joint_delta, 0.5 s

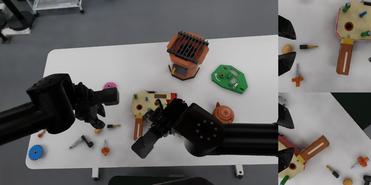R joints -63 -34 89 -123 32 39 74, 370 16 92, 17 21 -96, 61 74 27, 43. L joints -79 58 -92 -121 23 63 -52, 394 215 86, -1 -14 -99, -100 -9 2, 29. Camera 155 -3 854, 42 9 -90, 3 -100 -9

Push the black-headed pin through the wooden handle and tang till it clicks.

R500500500500501500500501 L528494510504512518533501
